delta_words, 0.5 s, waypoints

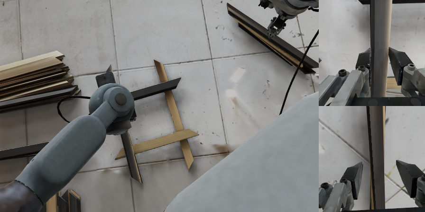R 344 1099 500, 0 100 0, 61 0 80, 48. L -109 1117 225, -3 100 8, 96 0 29, 23. Camera 1188, 0 97 24, 100 0 0

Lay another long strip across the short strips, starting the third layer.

R down 34 near 2 tipaway 0 close 4 L left 1 down 28 near 1 tipaway 0 close 23
